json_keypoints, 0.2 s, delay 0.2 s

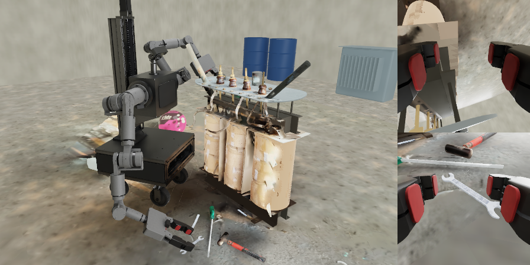R 417 -432 35, 77 36 -52, 38 -92 -8, 106. L 298 464 706, 55 0 -84, 51 79 33, 106. Camera 945 -1737 1199, -32 88 -34, 94 34 0
{"right": {"points": [324.1, -475.4, 96.7, 393.1, -373.8, 39.4, 441.1, -489.9, 29.7]}, "left": {"points": [232.0, 464.5, 806.8, 330.2, 513.9, 727.5, 265.4, 414.4, 685.3]}}

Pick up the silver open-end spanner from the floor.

{"right": {"points": [324.2, -475.3, 92.2, 393.5, -373.6, 35.5, 441.3, -489.7, 25.5]}, "left": {"points": [231.8, 464.7, 806.8, 330.0, 514.0, 727.4, 265.3, 414.4, 685.5]}}
